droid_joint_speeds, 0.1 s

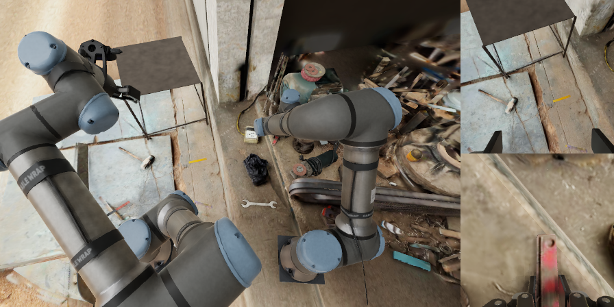R joints -74 -129 -105 -35 90 -138, 610 -242 13, 0 0 -100, 44 90 0, 26. L joints -45 -54 -111 -86 71 41, 373 340 515, 46 -1 -89, 0 -100 1, 87. Camera -121 -10 1073, 50 1 -87, 5 -100 2

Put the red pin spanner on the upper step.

[0.02, 0.12, -0.06, -0.06, 0.00, 0.02, 1.00, 0.00, 0.00, 0.00, 0.00, 0.00, 0.00, 0.01]
